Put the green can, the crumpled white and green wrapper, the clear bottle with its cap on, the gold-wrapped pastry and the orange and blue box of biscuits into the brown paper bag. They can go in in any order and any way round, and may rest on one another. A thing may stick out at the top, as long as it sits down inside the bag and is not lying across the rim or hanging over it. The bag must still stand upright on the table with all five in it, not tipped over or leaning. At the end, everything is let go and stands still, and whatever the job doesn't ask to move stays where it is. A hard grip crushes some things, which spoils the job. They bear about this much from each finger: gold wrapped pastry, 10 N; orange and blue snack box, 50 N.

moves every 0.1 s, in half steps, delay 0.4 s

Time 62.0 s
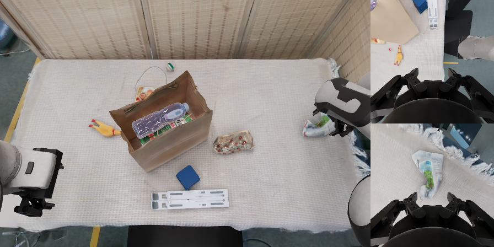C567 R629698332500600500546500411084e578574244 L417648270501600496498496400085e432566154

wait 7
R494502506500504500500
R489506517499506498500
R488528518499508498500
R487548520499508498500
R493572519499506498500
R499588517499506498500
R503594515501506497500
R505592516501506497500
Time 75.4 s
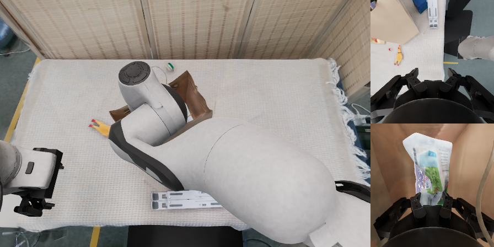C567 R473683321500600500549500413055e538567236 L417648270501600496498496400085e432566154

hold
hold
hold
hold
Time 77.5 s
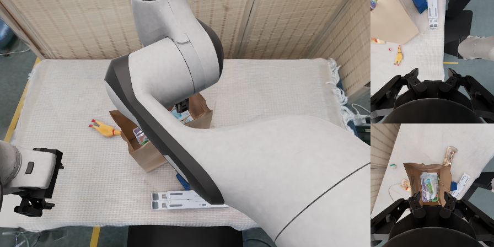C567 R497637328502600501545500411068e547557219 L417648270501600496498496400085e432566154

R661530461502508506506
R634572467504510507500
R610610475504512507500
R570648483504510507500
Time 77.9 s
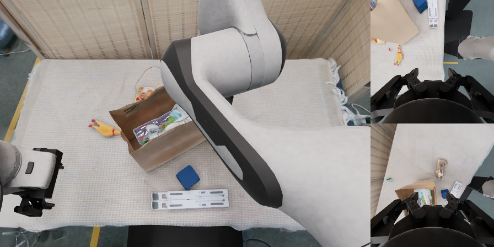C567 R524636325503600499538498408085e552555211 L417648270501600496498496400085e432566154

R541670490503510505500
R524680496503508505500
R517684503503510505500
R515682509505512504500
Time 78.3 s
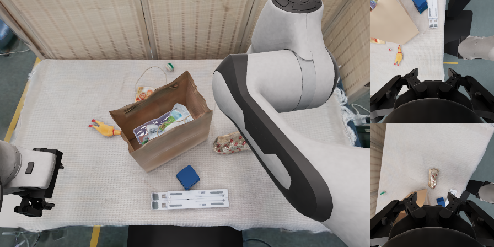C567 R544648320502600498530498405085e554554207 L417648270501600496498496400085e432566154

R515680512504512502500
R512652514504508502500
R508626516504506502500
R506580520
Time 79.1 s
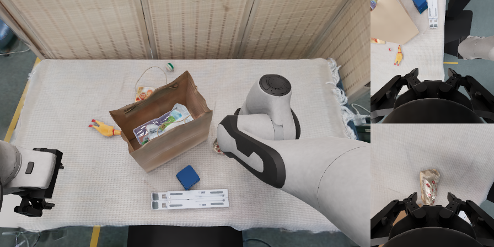C567 R549694317499600498522498403085e556559225 L417648270501600496498496400085e432566154

R505502516
R503504512
R500506507
R498506504
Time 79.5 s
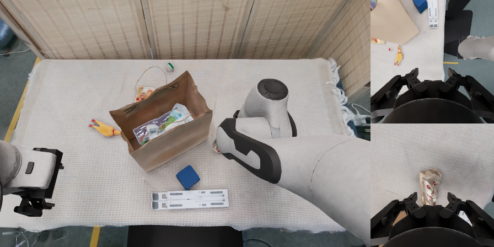C567 R549696318499600499522499402085e556560228 L417648270501600496498496400085e432566154

R497506502
R497504502
hold
hold
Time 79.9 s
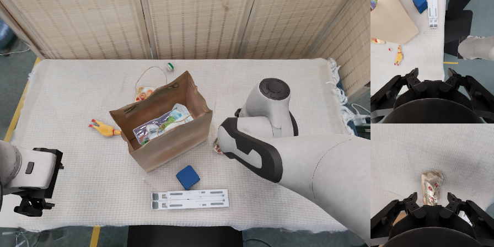C567 R550696319500600500521501402085e556560228 L417648270501600496498496400085e432566154

hold
hold
hold
R493508497
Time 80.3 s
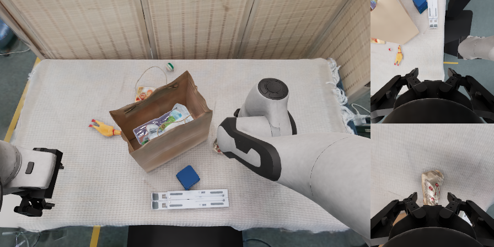C567 R549697320499600500522500402085e556560229 L417648270501600496498496400085e432566154

R487518499
R484536498
R484552498
R489568498
R492580498
R494584499
R497584499
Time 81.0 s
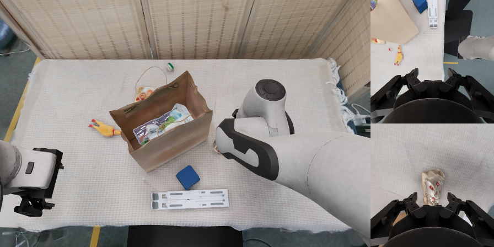C567 R548700320499600500522501402085e556562232 L417648270501600496498496400085e432566154

R498558501
R501534504
R502510506
R503494508
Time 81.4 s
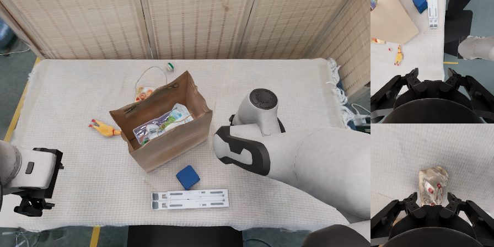C567 R547711319499600500522500402085e556566238 L417648270501600496498496400085e432566154

R503492505501498497486
R504494502501498497486
R503494498499500496489
R503496498
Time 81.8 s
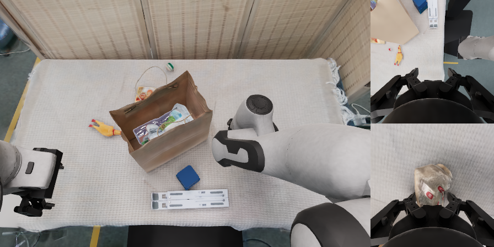C567 R546716319498600500522500402085e556568242 L417648270501600496498496400085e432566154

R502496496
R502496496
R502496496
R502496496
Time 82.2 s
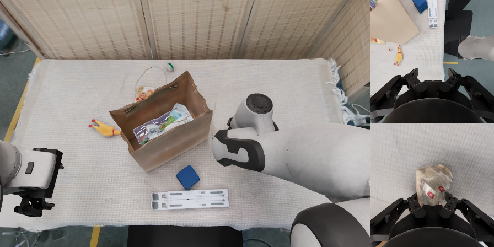C567 R546715320499600500522501402071e556568242 L417648270501600496498496400085e432566154

R502496496
R502496496
R502496496
R502496496
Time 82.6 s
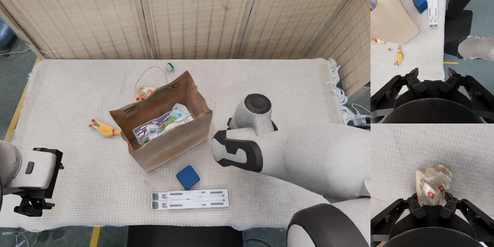C567 R546715320500600501522500402071e555568242 L417648270501600496498496400085e432566154

R501496497
hold
hold
hold
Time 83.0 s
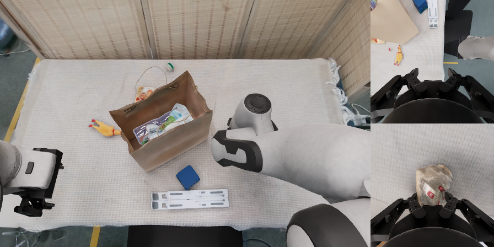C567 R547715320500600500522500402071e555568242 L417648270501600496498496400085e432566154

hold
hold
hold
R502472499
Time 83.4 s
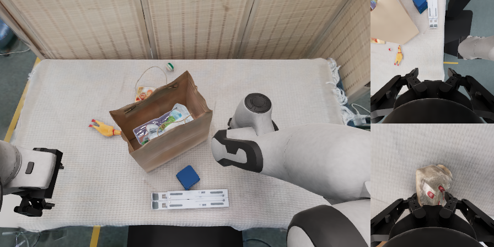C567 R547715320501600500522500402071e555568242 L417648270501600496498496400085e432566154

R504442499
R511388502
R515344504
R519314504
R518300502
R514300500502494506500
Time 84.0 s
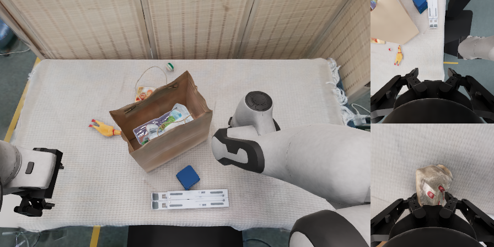C567 R547710320501600499522499402071e555565237 L417648270501600496498496400085e432566154

R510304501502490506500
R506310501500476507500
R502314503500462507500
R478322507500450507500
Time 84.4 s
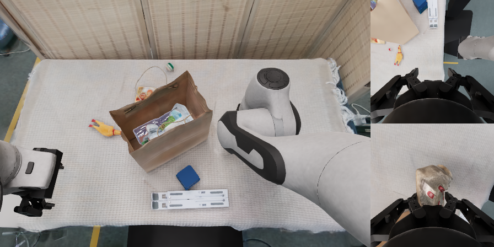C567 R551681321503600500520499402071e555557221 L417648270501600496498496400085e432566154

R454330511498444508500
R401374517498458508500
R352416523498472508500
R316466526498482508500
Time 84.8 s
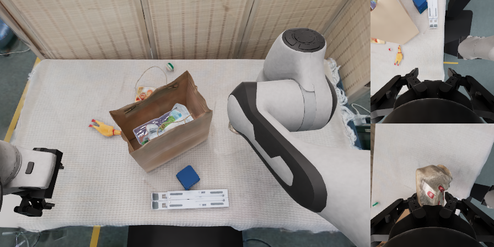C567 R552651320504600500533499405071e555553206 L417648270501600496498496400085e432566154

R300498527497490507500
R297516531496494508500
R300520534494498506500
R305520538494500506500
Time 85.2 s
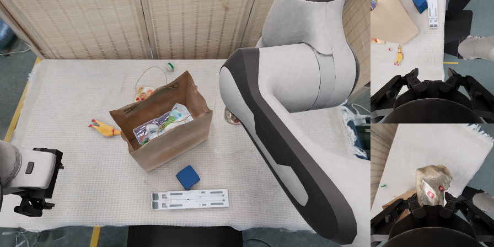C567 R537632320503600502548500412071e554553202 L417648270501600496498496400085e432566154

R308516540496500505500
R335514540
R362512538
R412510534
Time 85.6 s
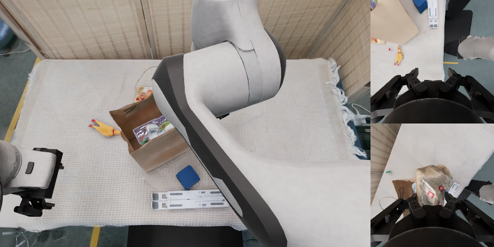C567 R507633320502600502549500413071e550554209 L417648270501600496498496400085e432566154

R452508532
R480508528
R489506524
R492506520
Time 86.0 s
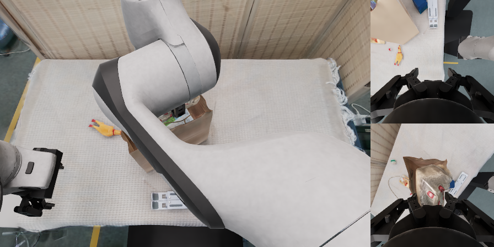C567 R485634322502600502550501413071e545557217 L417648270501600496498496400085e432566154

R490506518
R492506517
R494506513
R497504507
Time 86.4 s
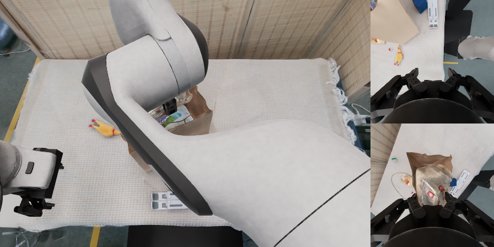C567 R483635324502600501549500413071e544558221 L417648270501600496498496400085e432566154

hold
R498498497
R498496494
R499498496
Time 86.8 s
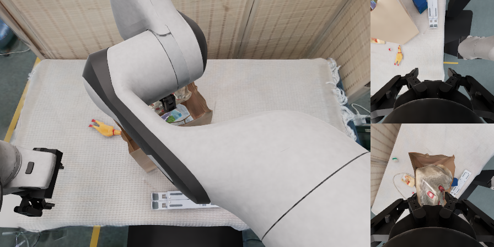C567 R483636326501600500549500413071e544559223 L417648270501600496498496400085e432566154

R502498496
R503500498
R505500497
R502500496
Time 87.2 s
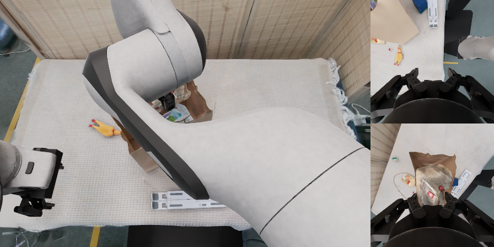C567 R482636326501600500549500413071e543559224 L417648270501600496498496400085e432566154

R502500496
R502500496
R502500496
R502500496
R502500496
R502500496
R502500496
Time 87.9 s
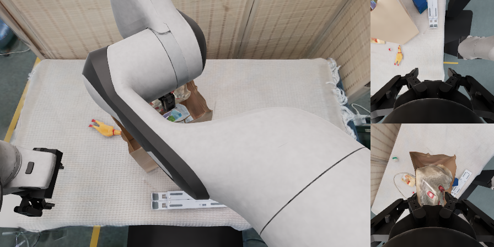C567 R482635326500600500550500413071e544559224 L417648270501600496498496400085e432566154

hold
hold
hold
hold
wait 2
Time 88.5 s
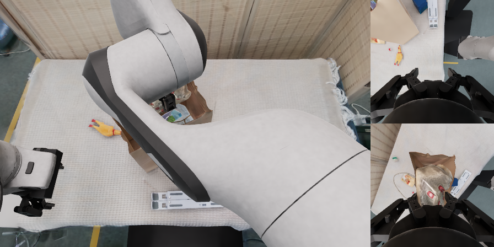C567 R483635326501600500550500413071e544559223 L417648270501600496498496400085e432566154

R498524501
R497546502
R496578505
R496600508
R495614511
R494620513
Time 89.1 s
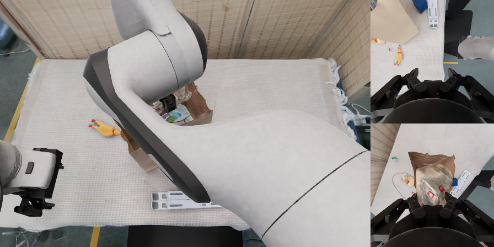C567 R483637325501600500550499413071e544559223 L417648270501600496498496400085e432566154

R494620513
R494618516
R497598517
R495578518
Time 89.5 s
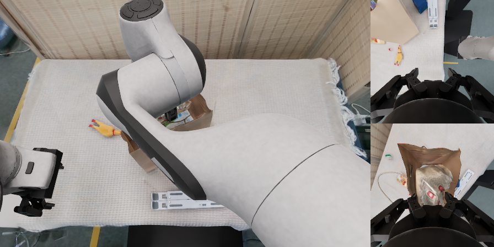C567 R483652324500600499550499413071e543560225 L417648270501600496498496400085e432566154

R495562518
R493552519
R492536517504504499500
R492524517504504499500
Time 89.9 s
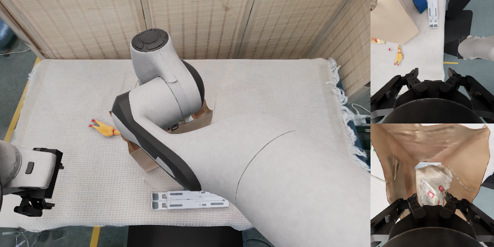C567 R483667324500600498551498414071e542562229 L417648270501600496498496400085e432566154

R492514517504504499500
R492510517506504498500
R492510517506504498500
R494510516506504498500
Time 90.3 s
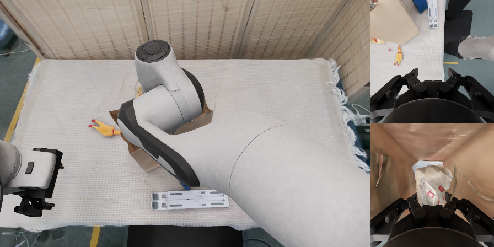C567 R483672324500600497551498414071e542563232 L417648270501600496498496400085e432566154

R494510513
R494508509
R493504504
R495500503
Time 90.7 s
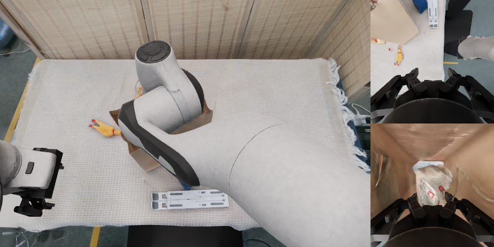C567 R483673325499600499551499414071e542564232 L417648270501600496498496400085e432566154

R497498502
R498496504
R499496503
R499498503
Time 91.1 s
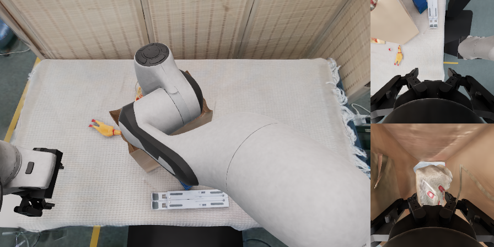C567 R483674326500600500549500413071e541564233 L417648270501600496498496400085e432566154

hold
hold
hold
hold
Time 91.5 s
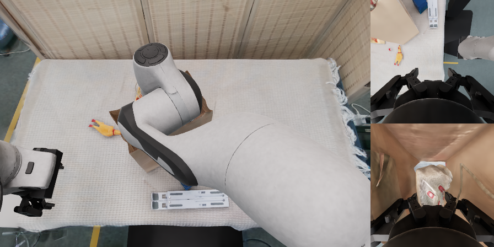C567 R482674326500600501549500413071e541564233 L417648270501600496498496400085e432566154

R502500499498500501509
R502498499498500501509
R502498499498500501507
hold
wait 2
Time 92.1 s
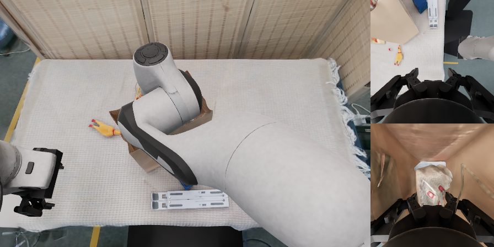C567 R482674326500600501549500413080e541564233 L417648270501600496498496400085e432566154

hold
hold
hold
hold
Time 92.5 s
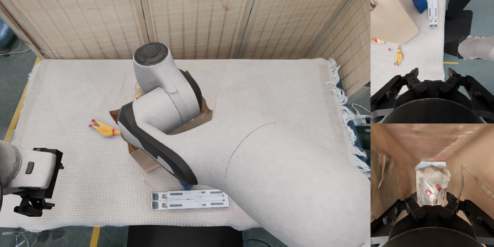C567 R483674326500600500549500413080e541564233 L417648270501600496498496400085e432566154

R501470494
R502440492
R507386496
R512342497
R522314507
R530306513
R532336515
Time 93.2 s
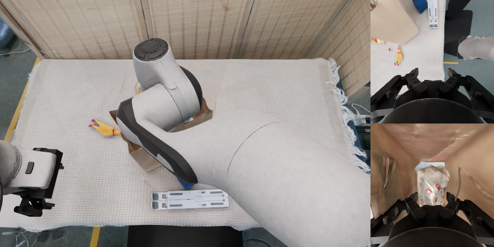C567 R483669326500600499548499412080e542563231 L417648270501600496498496400085e432566154

R529372515
R517430508
R508472504
hold
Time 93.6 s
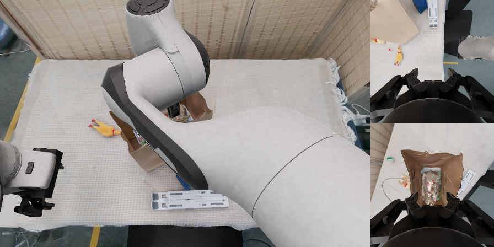C567 R486640328500600500548500412080e544560225 L417648270501600496498496400085e432566154

R500508500
R500508500
R498506501
hold
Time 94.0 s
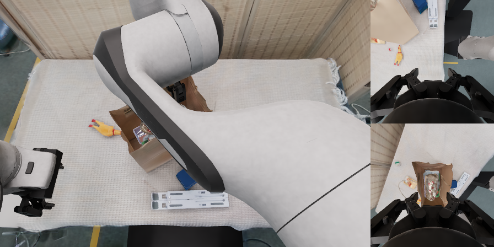C567 R488630329500600500548500412080e545559223 L417648270501600496498496400085e432566154

hold
hold
hold
hold
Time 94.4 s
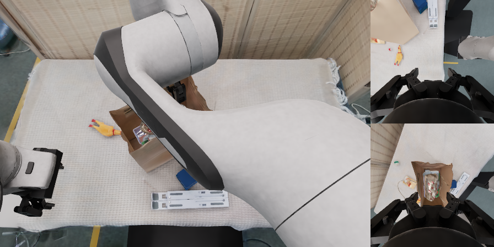C567 R488631329500600499549500413080e545559224 L417648270501600496498496400085e432566154

hold
hold
hold
hold
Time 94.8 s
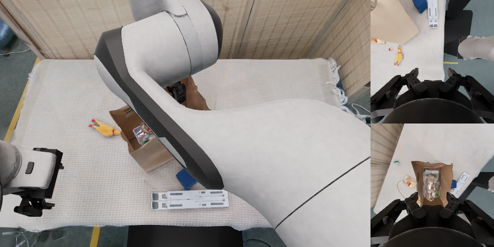C567 R488631329500600499549500413080e545559224 L417648270501600496498496400085e432566154

hold
hold
hold
hold
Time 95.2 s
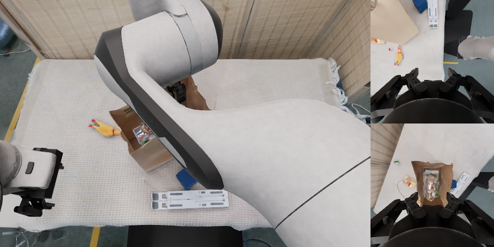C567 R488631329500600499549500413080e545559224 L417648270501600496498496400085e432566154

hold
hold
hold
hold
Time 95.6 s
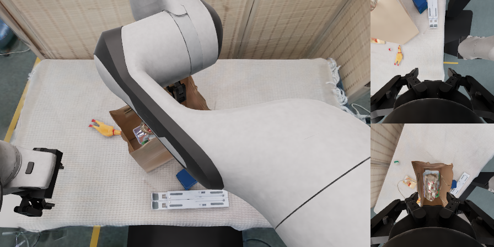C567 R488631329500600499549500413080e545559224 L417648270501600496498496400085e432566154

done
